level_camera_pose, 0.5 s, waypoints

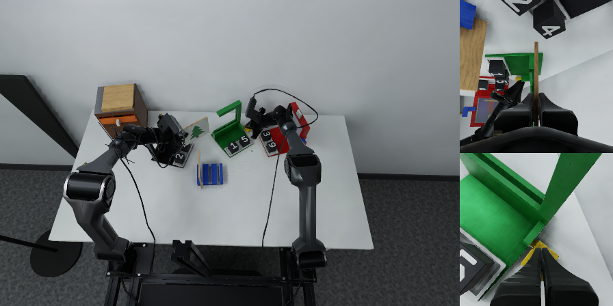R 94 969 652, -51 80 31, 31 -17 94, 0. L -167 852 535, 63 63 45, -57 -2 82, 5. Camera 1001, 1 88 47, 100 -1 0
R523742413449580531531483594000 L458713384563563545443498582005

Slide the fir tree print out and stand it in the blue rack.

R527729410460583538541480589028 L464706379557569545469468589000
